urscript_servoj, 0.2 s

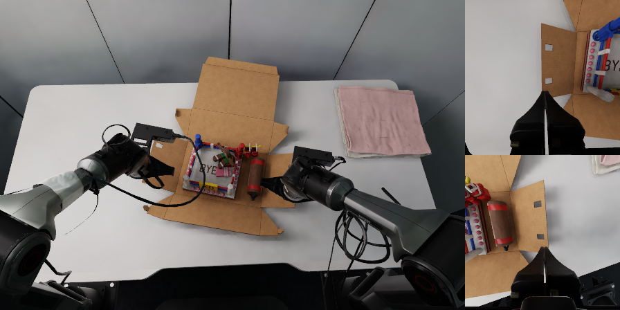R joints 38 93 -47 -17 50 63, 238 -185 96, 15 -15 -98, -26 -96 10, 0. L joints -26 98 -53 16 39 -27, 313 194 94, 25 7 -97, -17 -98 -11, 0. Camera 6 3 859, 41 -5 -91, -4 -100 3
servoj([0.6559, 1.6242, -0.8263, -0.2920, 0.8651, 1.1016]) # right
rq_move(255) # right
servoj([-0.4558, 1.7180, -0.9281, 0.2804, 0.6833, -0.4763]) # left
rq_move(255) # left

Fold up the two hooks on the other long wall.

servoj([0.7557, 1.5404, -0.6882, -0.3018, 0.8171, 1.1957]) # right
servoj([-0.4770, 1.6269, -0.7748, 0.2895, 0.6314, -0.5150]) # left
